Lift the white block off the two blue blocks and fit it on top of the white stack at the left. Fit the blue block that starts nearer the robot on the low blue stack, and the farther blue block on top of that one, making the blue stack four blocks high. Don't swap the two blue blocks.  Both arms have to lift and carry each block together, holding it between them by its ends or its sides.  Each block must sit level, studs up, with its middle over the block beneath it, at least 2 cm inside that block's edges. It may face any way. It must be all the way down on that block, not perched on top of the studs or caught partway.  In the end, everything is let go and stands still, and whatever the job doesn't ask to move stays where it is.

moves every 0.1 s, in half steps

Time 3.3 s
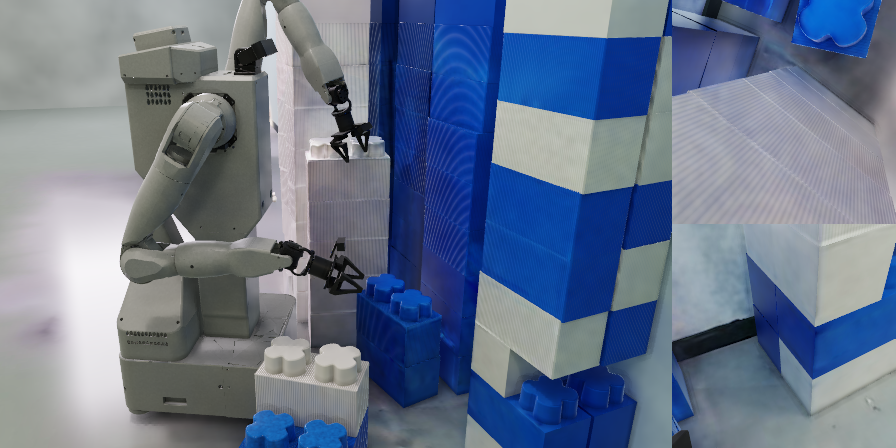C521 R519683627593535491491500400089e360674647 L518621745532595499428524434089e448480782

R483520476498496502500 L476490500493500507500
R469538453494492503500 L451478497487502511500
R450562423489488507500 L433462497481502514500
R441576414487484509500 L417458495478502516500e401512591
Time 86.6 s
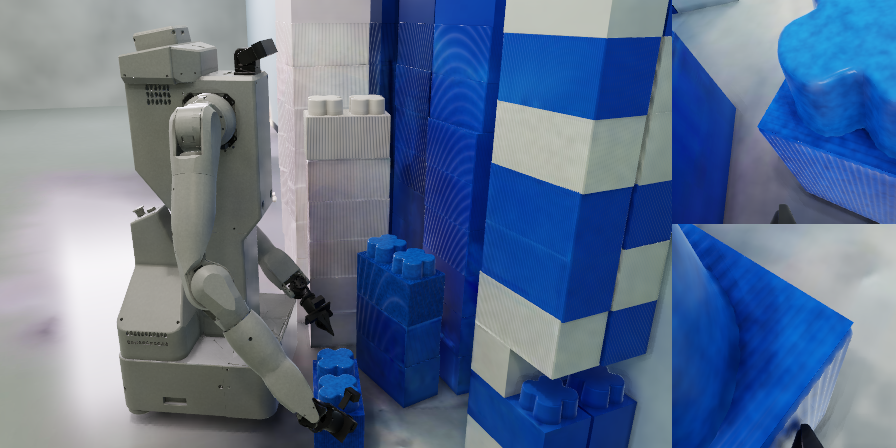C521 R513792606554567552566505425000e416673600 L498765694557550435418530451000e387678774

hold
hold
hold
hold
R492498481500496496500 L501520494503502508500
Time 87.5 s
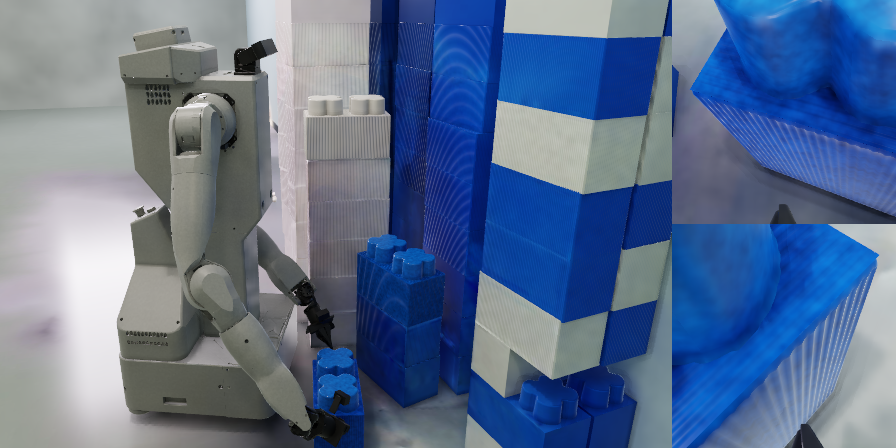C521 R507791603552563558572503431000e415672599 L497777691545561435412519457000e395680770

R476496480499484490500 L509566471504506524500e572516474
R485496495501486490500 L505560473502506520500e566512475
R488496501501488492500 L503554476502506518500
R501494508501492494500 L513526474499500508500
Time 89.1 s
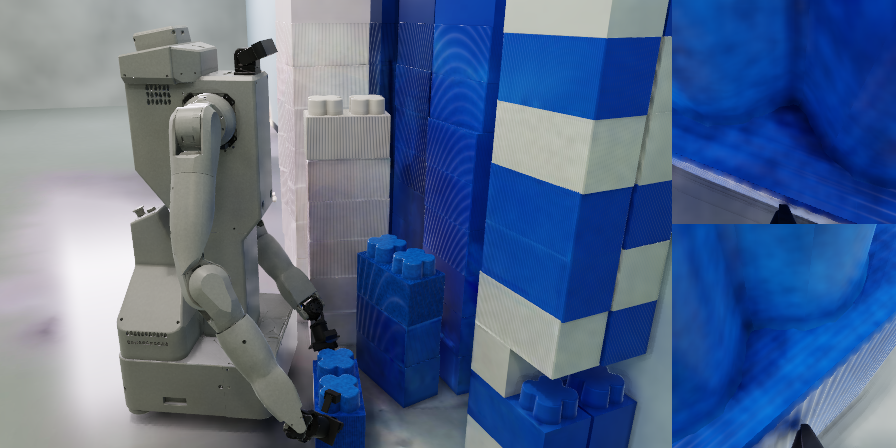C521 R502791605551559562579497439000e414672598 L498791681533570436409505459000e409683761

R494502523502494502500 L493488473
R495502525502494500500 L495488472
R495502525502494500500 L493490475
R495502525502494502500 L494490477
R494502523 L496490476
R494502523 L496490476
R494502523 L494490477
R494502523 L496490476
R494502523 L494490477
R494502523 L496490476
R494502523 L496490476
R494502523 L494490477
R494502523 L494490477
R494502523 L496490476
R495502525 L495490474
R495502525 L495488472
R497496524 L495482472
R498490524 L497478472494502501500
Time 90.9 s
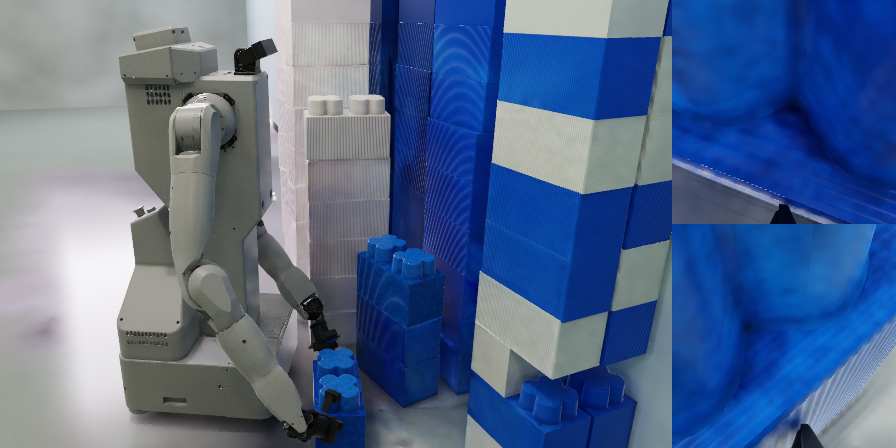C521 R502791605550560562579497439000e414672598 L498791681532570437409505459000e409683761

R498482524504494500500 L499468470490500499500
R498474524506492497500 L499460470488500497500
R500470524506492497500 L501454472488500497500
R497468526506494497500 L501452472488500497500
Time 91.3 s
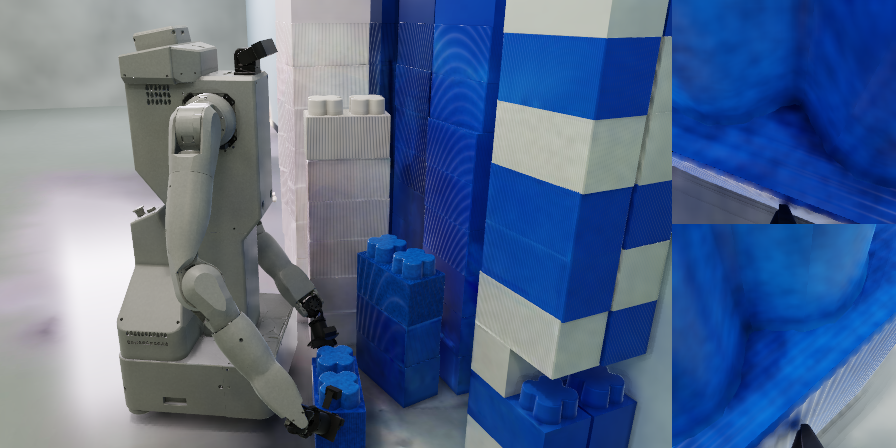C521 R503787605550561562580497439000e410670595 L497787681533569436409504458000e406683762

R495470527506494497500 L503454474488500497500
R493474527506492499500 L503458474488500497500
R493484527506492499500 L501468474490502499500
R497490528506494497500 L501476474492502499500
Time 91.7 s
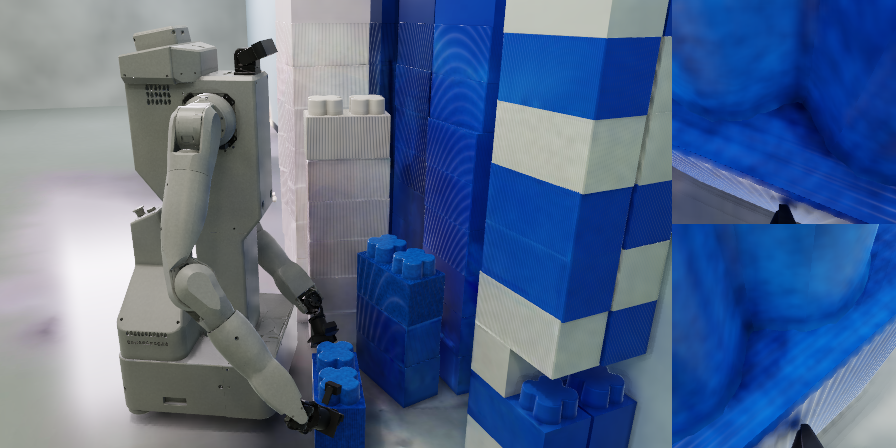C521 R502784605549560563580497440000e407669592 L497784681533568434410503457000e404683763

R499494528506494497500 L502480476494502497500
R499494528506494497500 L502480476494502497500
R499492528506494497500 L503480476494502497500
R499492530506494497500 L503480476494502497500
R501494530506494497500 L502482476494502497500
R501494528506494497500 L503480476492502497500
R499494528506494497500 L503480476492502499500
R501492530506494497500 L502480476492502499500
R503492530506494497500 L503480476494502497500
R501492530506494497500 L503480476494502497500
R501492528506494497500 L503482476494502497500
R501474530506494497500 L502464476490500497500
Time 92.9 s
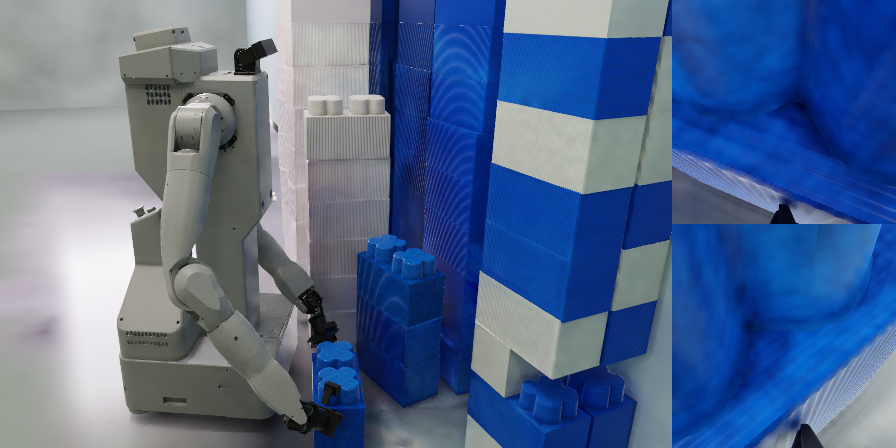C521 R502784605549561563580498440000e406668591 L497783681534568434410503457000e404682764

R501454528506494497500 L502444476488498497500
R499430526506492497500 L500418476484496498500
R492418523506490497500 L495406474484496498500
R493408531506488497500 L492396483481494496500
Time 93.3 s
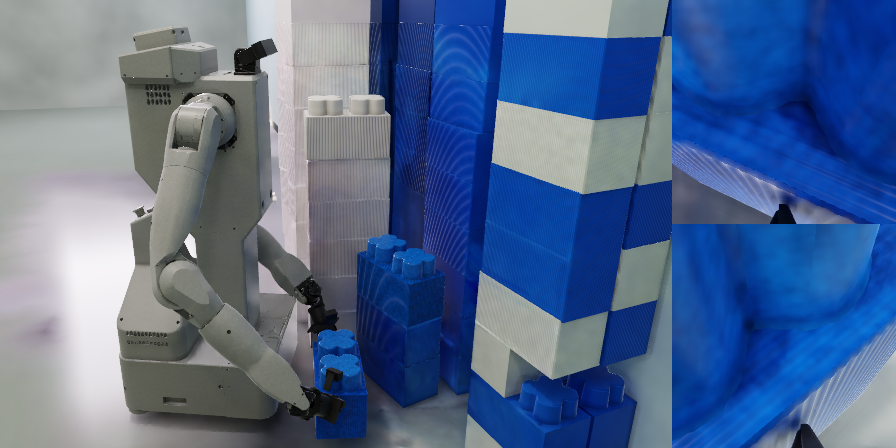C521 R503773605549560564581497441000e400664585 L498773681537565433412502453000e399681767

R494404539506488499500 L487392491481492496500e456484545
R497398549508488499500 L484390502482490498500e455482551
R499394552508486499500 L483390508484492498500
R502396556508484499500 L485390512484490498500
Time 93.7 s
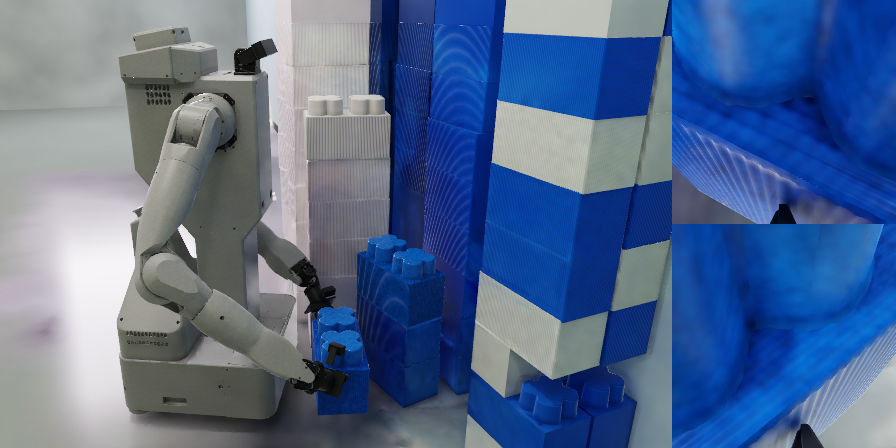C521 R504754609546560566583498444000e393656575 L497754685543559432416499446000e389678775

R504396556508484499500 L485390512484490498500
R508394559508486499500e487470473 L486390516486490497500e456474541
R508390561508486499500e490474477 L486390518485488495500e458472545
R507390568508484499500 L488388523485488495500
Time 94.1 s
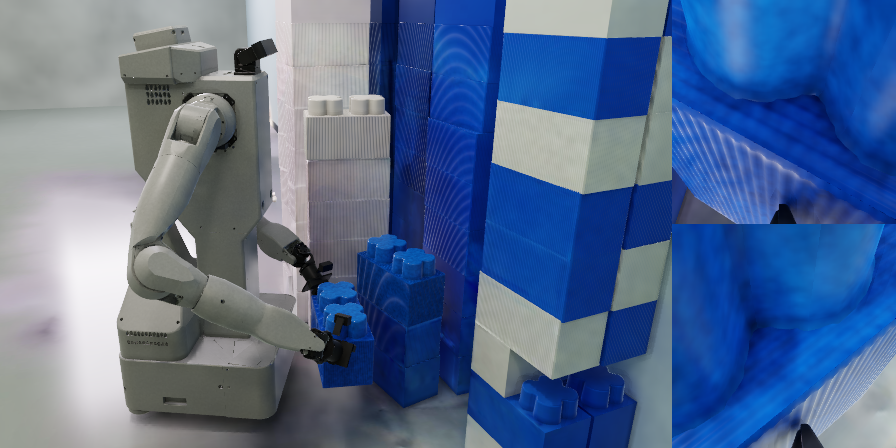C521 R509733617541559569587498451000e391649568 L496732692553552433423496436000e379672783

R505390568508484499500 L487388526486488497500
R509386565508484499500 L486386522486488497500
R513382563508484499500 L486386520486490497500e463470534
R513382563508484499500 L486388520488490497500e470470537
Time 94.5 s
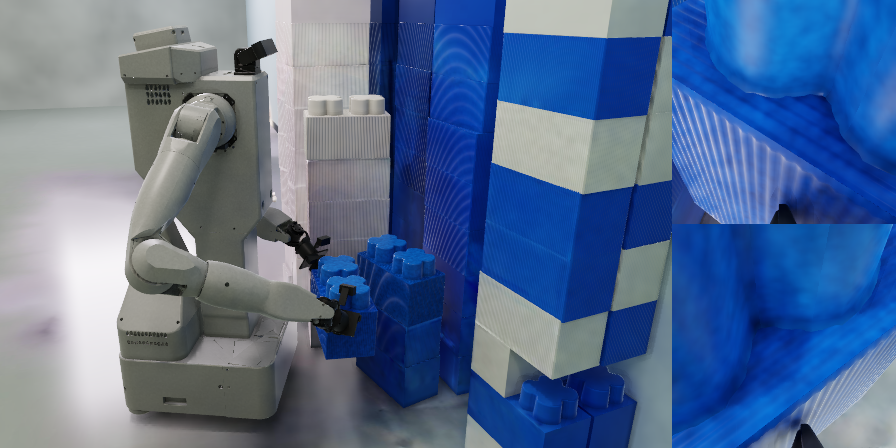C521 R511714625535560572590499457000e393643563 L496712699561548437431493428000e370667787

R515378565510484499500 L488388521488490497500
R515376565510484499500 L490388521488488497500
R514378561508484499500 L486388518488488497500
R516378561508484497500 L488388515488486497500e472474519
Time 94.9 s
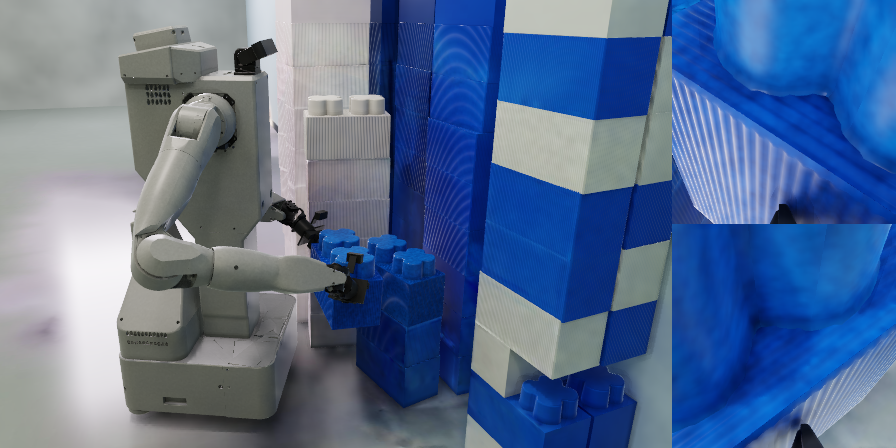C521 R516693634530559575593500463000e398640560 L495691706569544443440491420000e363661790

R518376560510484497500e538502498 L490388517488486497500e478476522
R519376562510484499500e547508505 L492392517489488495500
R521378566510484499500 L494396521489486495500
R527380568510484499500 L498400520488482497500e481490492
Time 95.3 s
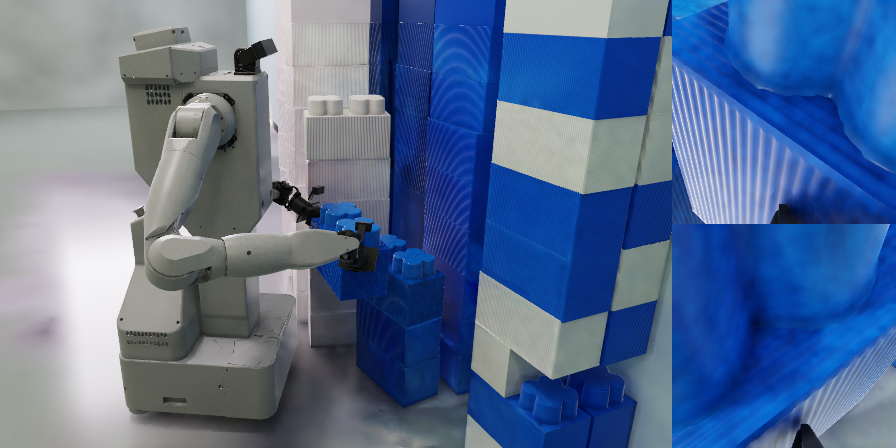C521 R522673642525559577595500469000e407641560 L495671712578539451451488413000e358658790

R529386563510484499500 L502400520490482497500e491496493
R517418550510486499500 L501438506494494497500
R521428548508488499500 L509444509494490499500
R510448541508490501500 L506466503494494501500
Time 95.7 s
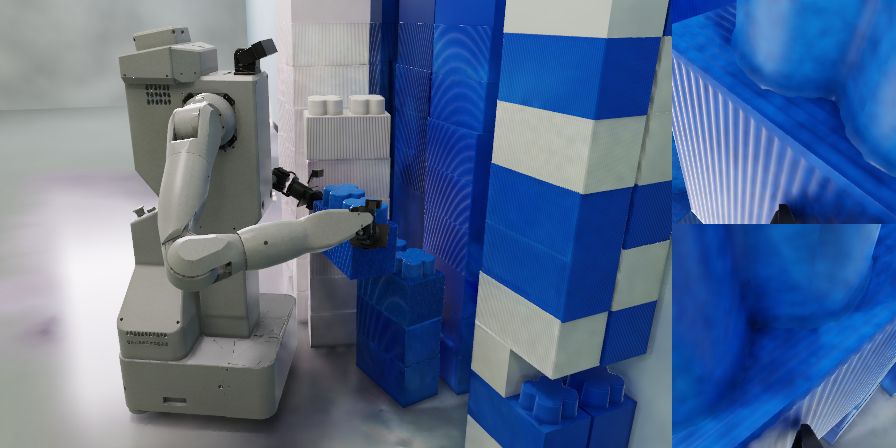C521 R528660648522558579596500474000e418642562 L497659716583538459461486409000e357658788

R517438550508488501500 L515448512492488497500e510516481
R514440543508488501500 L510456503494494497500e516512498
R527444549508488501500 L527454511496488496500
R524452542508488501500 L520474502494494499500
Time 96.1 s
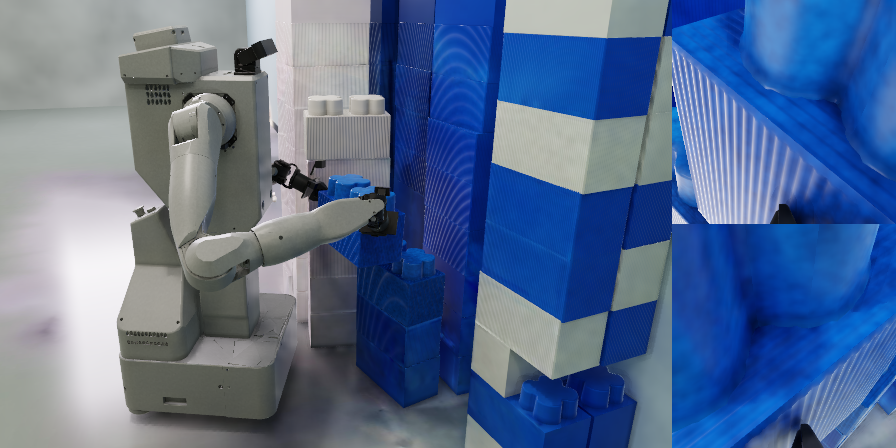C521 R535653653519557580597500477000e428644566 L501652720587536467470485406000e359661783

R535452551508488501500 L535464512492486497500
R525454544508488501500 L523474504494492499500e526522481
R542462552508490499500 L546478513496484496500e547536469
R528470541506490499500 L532490503496492496500
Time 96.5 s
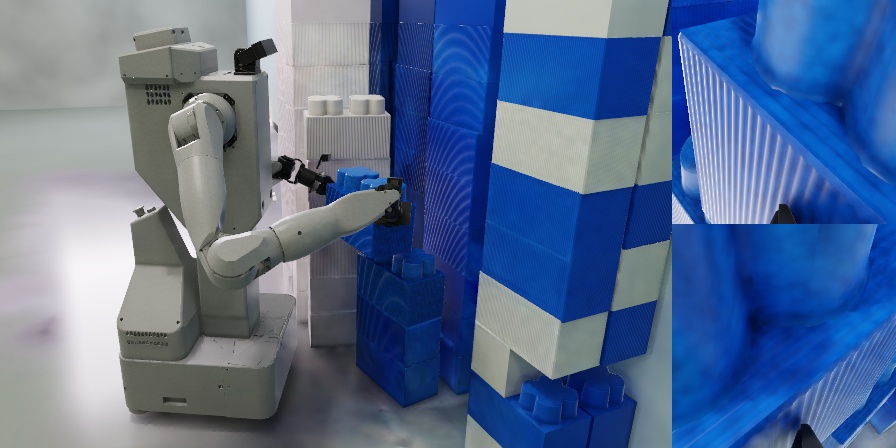C521 R544648659517557581598500480000e440645572 L507647724591534477481484403000e364667776

R548480553506490501500 L549490511496486496500
R569478561508488501500 L568502517496480500500
R590488569508488501500 L589510527496474500500e588552441
R585482568508490499500 L589508525498478498500e591544464
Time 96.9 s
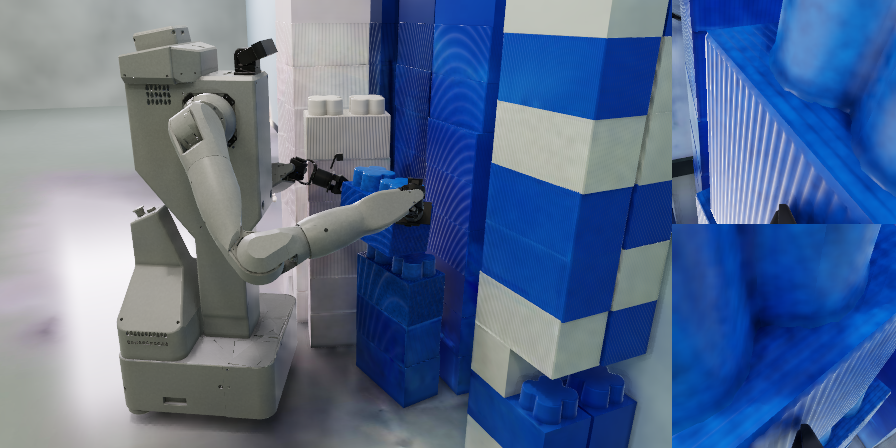C521 R560651667513557581598502482000e455646582 L520648731594534494499484401000e375675764

R573482563508490499500 L580510520500486498500
R554486555508490499500 L566512515498490500500
R543492550506492501500 L553514511498492500500
R518488534506492501500e528502533 L530510497e533510505
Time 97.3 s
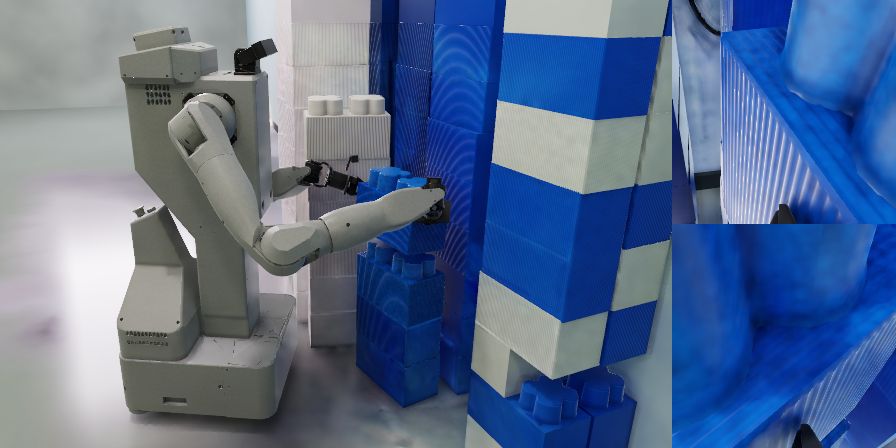C521 R572652673513557581599501483000e466645590 L531650736594534504509485402000e386679760

R497484526506492499500e510504519 L511504489e518504516
R486478522508492499500 L502502484496508500500
R484484518508494501500 L502500484496508500500
R484486518508494501500 L502500484496506500500
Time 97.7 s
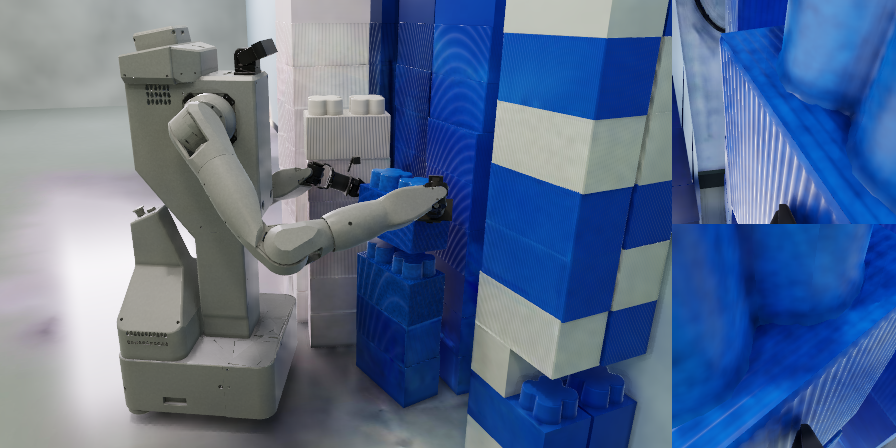C521 R573651674513557581599500484000e468645593 L533651737594534505511486402000e388679762

R484488518506494501500 L502500484496506500500
R486488518506492501500 L502500484496506500500
R486486518506492501500 L502500484498508500500
R486486518506492501500 L502500484498508500500
R484486518506494501500 L502498484496508498500
R484488520506494503500 L502498484496508498500
R486486518506492501500 L502498484496508498500
R486486518506492501500 L502500484496508500500
R484486520506492501500 L502500484496506500500
R484486520506494503500 L502498484496506500500
R484486518506494503500 L502498484498508498500
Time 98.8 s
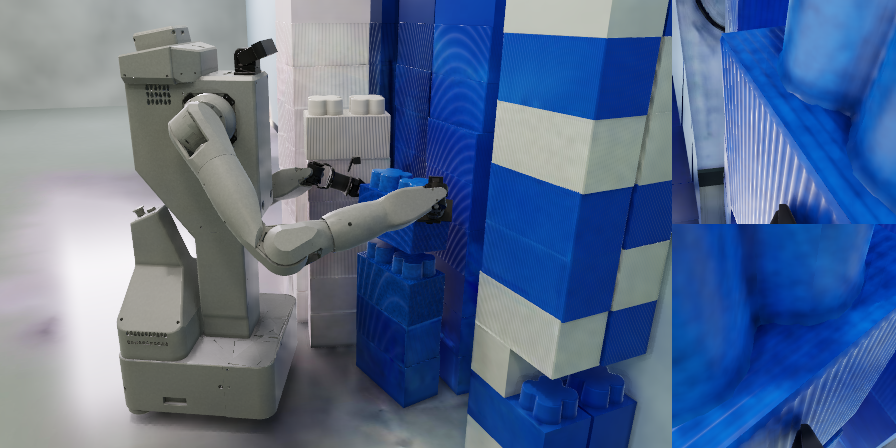C521 R573652674513557581599501484000e467646593 L533651737594535505511485402000e388679761

R486500522506492501500 L507510487498506498500
R490510523506492501500 L511520491
R493522525506492501500 L511530493
R493528527506494501500 L512540495
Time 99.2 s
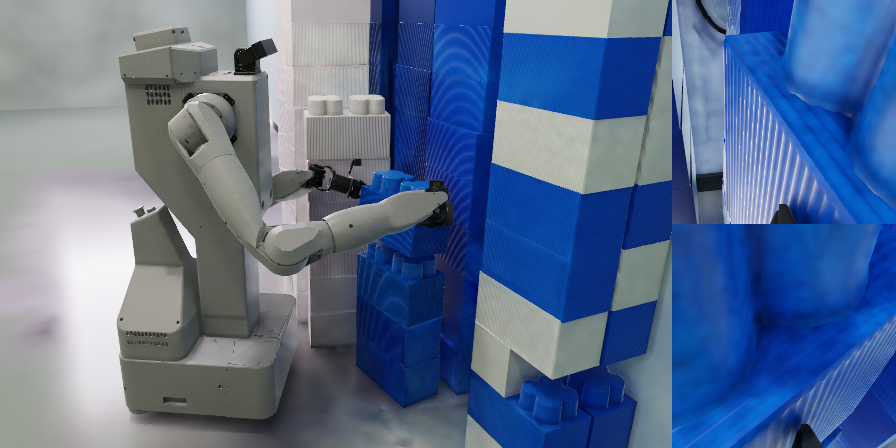C521 R574655674513557581599500484000e468646594 L534653737594533506511485402000e388679762

R491528525506494501500 L507540491498504502500e499496532
R486526522506494503500 L505538487e499496530
R486522520506494501500 L503534486
R488518519508494501500 L503532486496506500500
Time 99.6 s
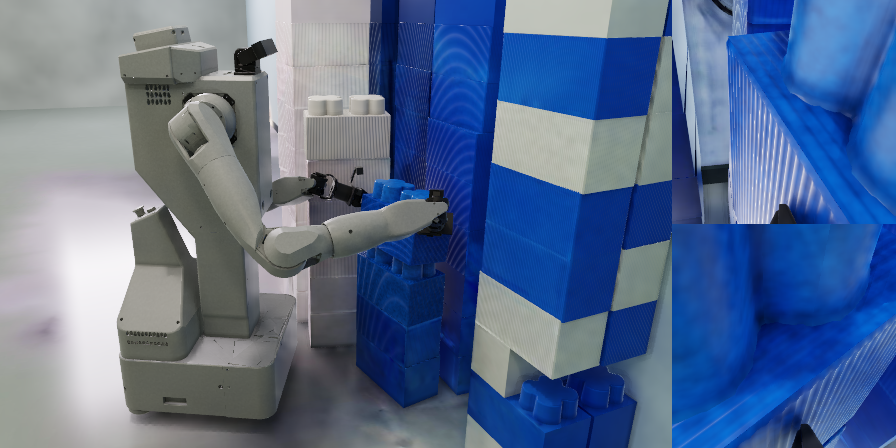C521 R575662675513557581599501484000e466648595 L535662738594534507513486402000e387679767

R488514521506494501500 L500528484496506500500
R488512521506494501500 L501522486
R488502519506494501500 L500512484498506498500
R488494519506494501500 L500504484498506498500
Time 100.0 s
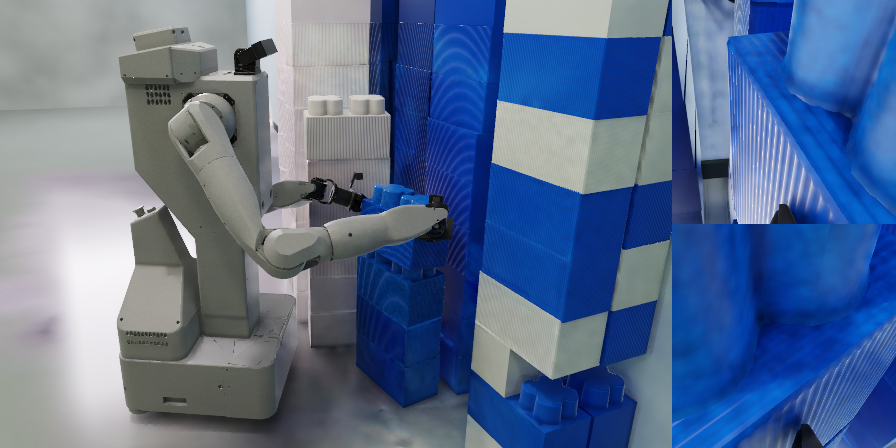C521 R574666675512556582599501484000e466649596 L535665738594535508513485402000e385678767

R488490519506494501500 L502500484498506500500
R488488519506494501500 L503500486498506500500
R488490519506494501500 L503500486498506500500
R488488519506494501500 L503500486498506500500
R488488519506494501500 L502500484498506498500
R488490519506494501500 L501500486498506498500
R488490519506494501500 L501498486498506500500
R488488519506494501500 L501500486496506500500
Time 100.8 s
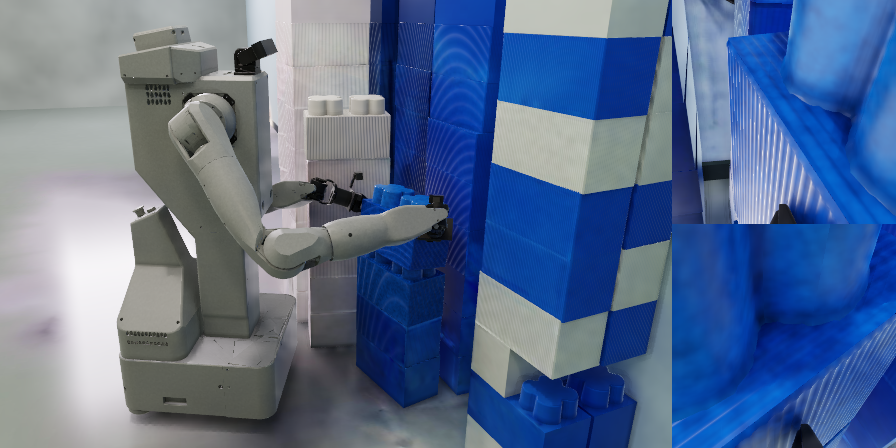C521 R575666675512556582599501484000e466649596 L535665738594534508513486402000e385678767

R488488519506494501500 L501500486496506500500
R488490517506494501500 L501500486496506500500
R488490519506494501500 L501500486496506500500
R482506516506494501500 L496516482498506500500
R477522512506494501500 L490532479498506500500
R473536509504494502500 L485542475498506500500
R470540505504494504500 L485544473496506500500
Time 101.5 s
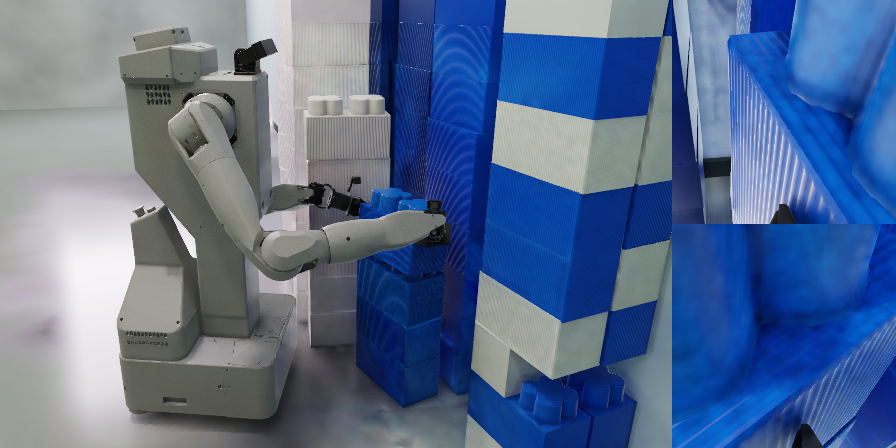C521 R573671674512556582599500485000e464651596 L533670738594534509514486402000e383677768

R477532506504496504500 L492534477496506500500
R481522512504496502500 L496528480496508500500e495496515
R486508516504494502500 L500514484498508500500e501498514
R486500516504494502500 L500508484498506500500
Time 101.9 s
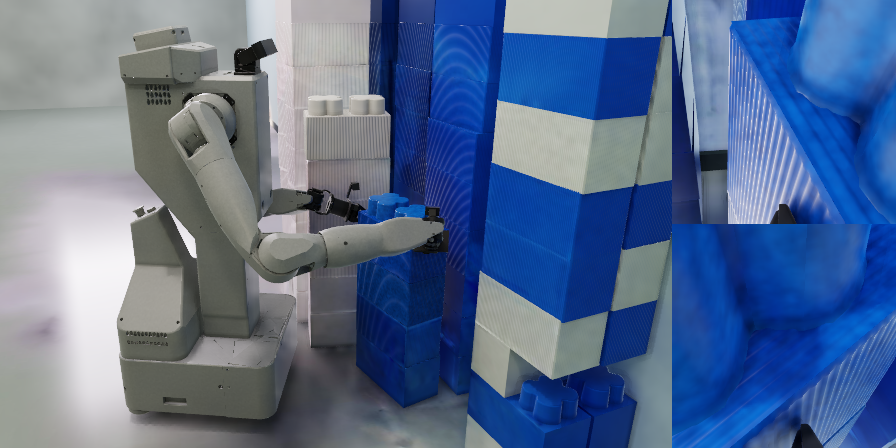C521 R572675673512556582599500485000e462652596 L532674737594534508514485402000e381676769

R486500516504494502500 L500504484498506500500
R488498515504494502500 L500502484496506500500
R488498515504494502500 L500502484496506500500
R488498515504496504500 L500504484498506500500
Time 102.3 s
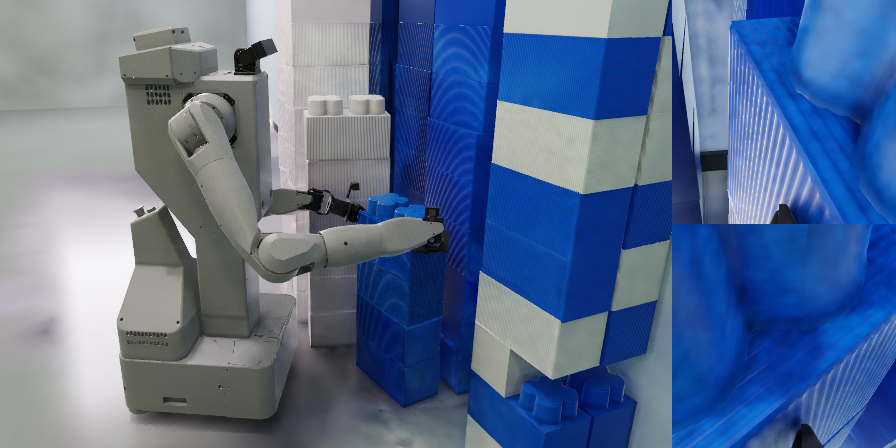C521 R572675673512555582599500485000e462652596 L532674737594534508514486402000e381676769

R486498516504496504500 L500504484498506500500
R486498516504496504500 L500502484496506500500
R488498515504496504500 L500502484496506500500
R488498515504496504500 L500504484498506500500
R486498516504496504500 L500504484498506500500
R486498516504496504500 L500502484496506500500
R488498515504496504500 L500502484496506500500
R488498515504496502500 L500504484496506500500
R496500500504496502500 L496502496498504500500
R509500485502496504500 L489502509500502498500
R517498468502496502514 L476498525503498492514
R527498451500500500507 L464490540507494487507
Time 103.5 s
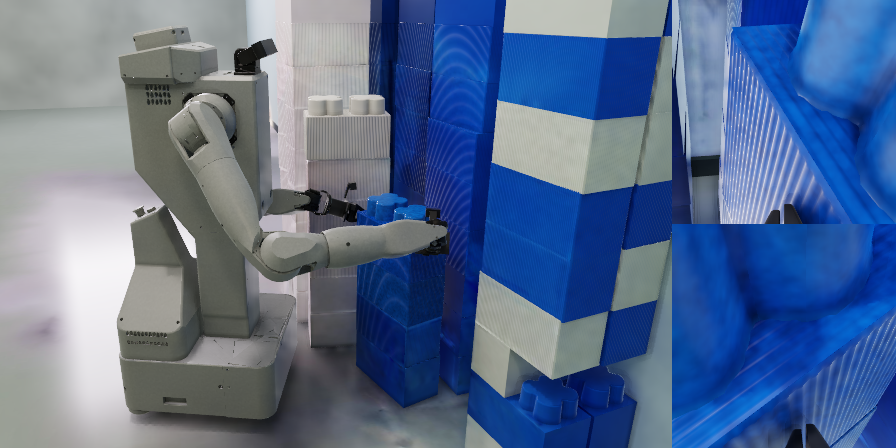C521 R571675672506553584600503491005e464651596 L530673737595529506512483402005e377675771

R528492445498504498512 L452478537510490477512
R526484445496508496506 L446470524511490469506
R522480439496508496523 L445466508512494461523e453464551
R521478429496508496519 L444464502512496457519e463466554
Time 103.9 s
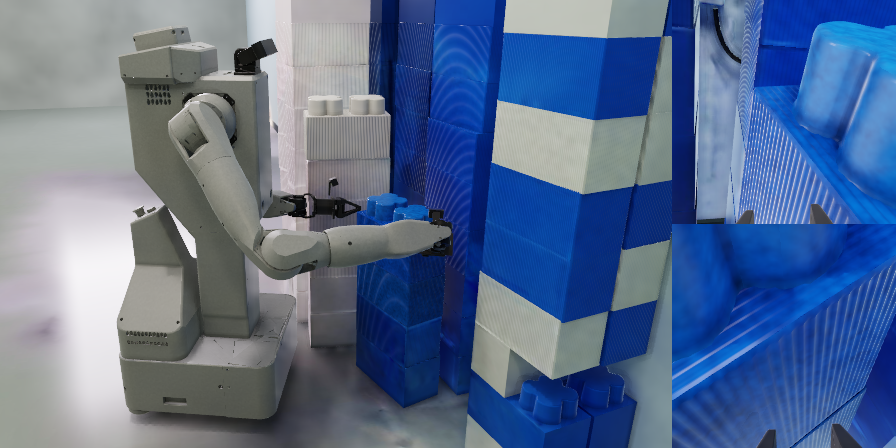C521 R572674668506554584600503491021e465649595 L521665738599507510511484402021e368669776

R526474421495508494535 L452464499511498451534
R526470419495508494526 L459474492511498451526
R524472419493508495534 L466490481507498455533
R524472421493508495522 L472496479506498457522
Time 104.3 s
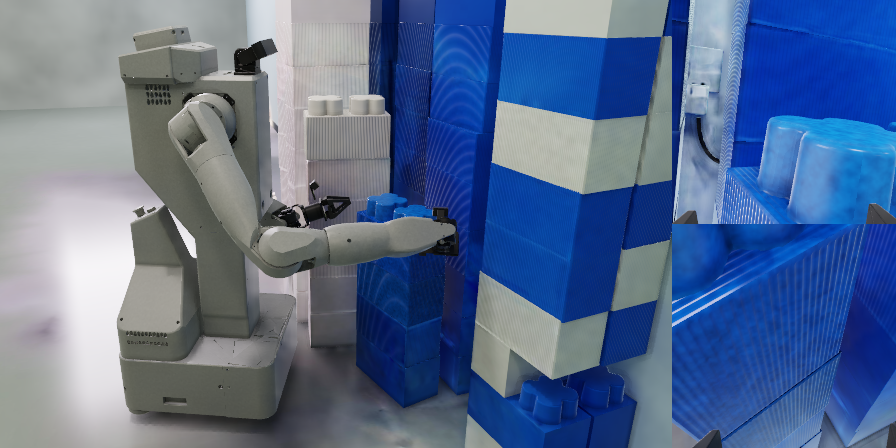C521 R574669656507555583600501491070e464646589 L511656732593465507503487401069e365666780

R523476427496508496525 L482500486504498465525
R521478433498508496515 L489502489503498472515
R517486454498508496508 L494504503502496484508
R515492470498508496500 L501504510502496496500
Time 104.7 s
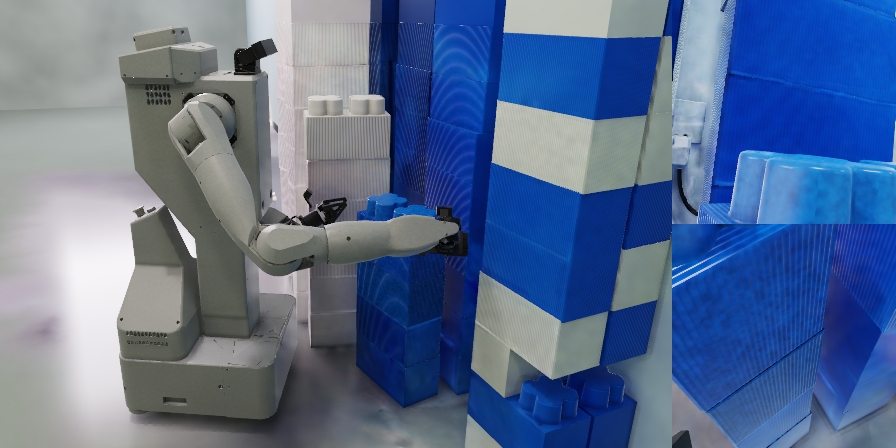C521 R576666649509556583599500489089e464643587 L509655728586450505500489401089e367669777

R512494479498506498500 L504506516
R512496479498506498500 L502506516
R512496481498506498500 L501506514
R514496480498506498500 L501506514
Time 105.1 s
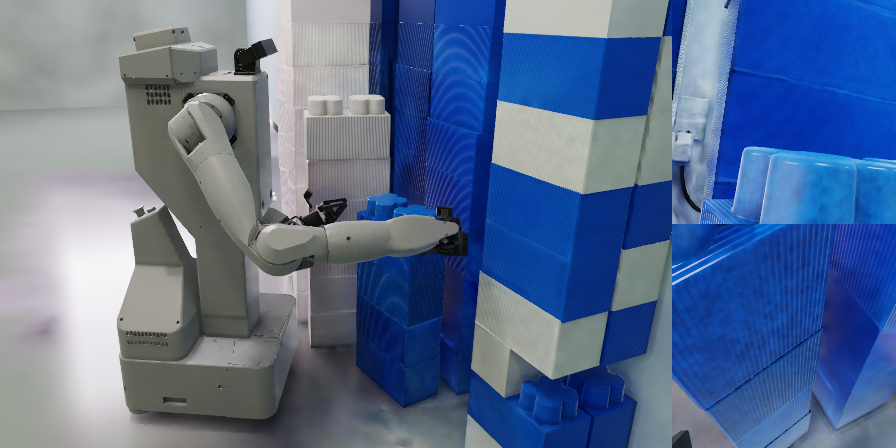C521 R576666648509556582599500489089e464643586 L509656729586450506500488401089e367669777

R510496483 L501502510
R507496487 L501502508
R503500494 L500502504
hold
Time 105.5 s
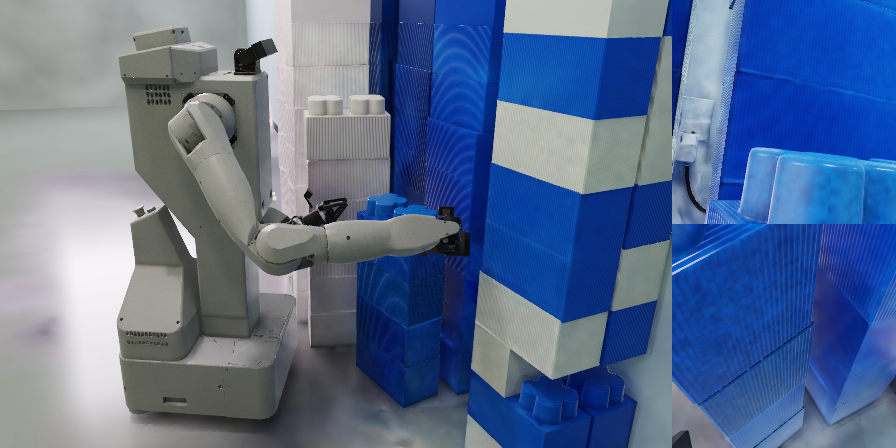C521 R577665647511556582599499487089e464643586 L509656730586450507501488401089e367669777

hold
hold
hold
hold
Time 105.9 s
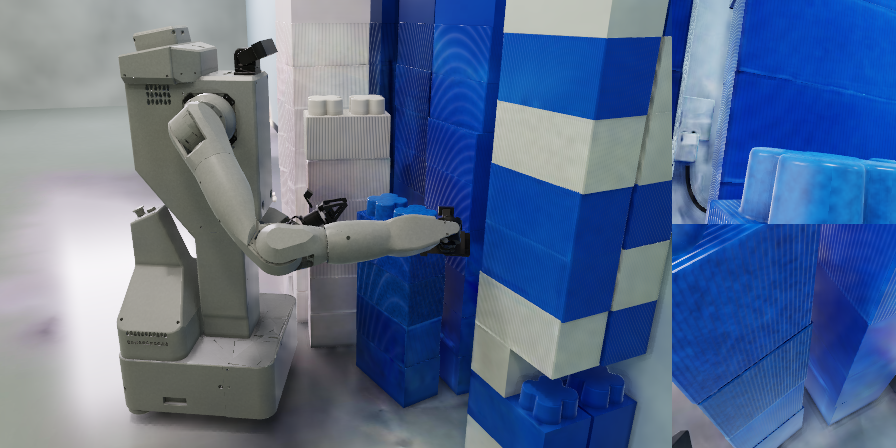C521 R577666646511556582599499487089e464643586 L509656730586450507501488401089e367668777

hold
hold
hold
hold
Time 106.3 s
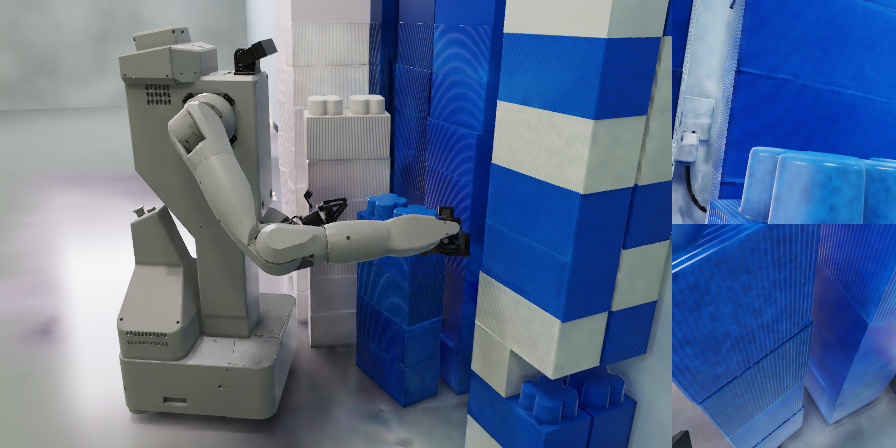C521 R577666646511556582599499487089e464643586 L509656730586450507501488401089e367668777

hold
hold
hold
hold
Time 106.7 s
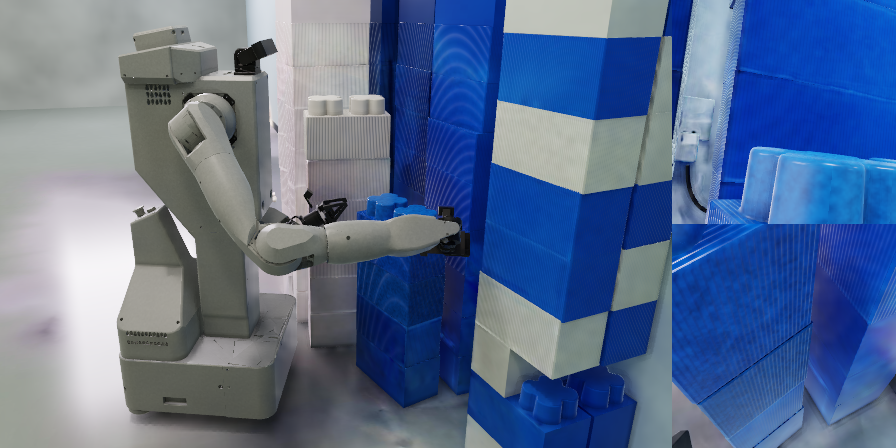C521 R577666646511556582599499487089e464643586 L509656730586450507501488401089e367668777

done
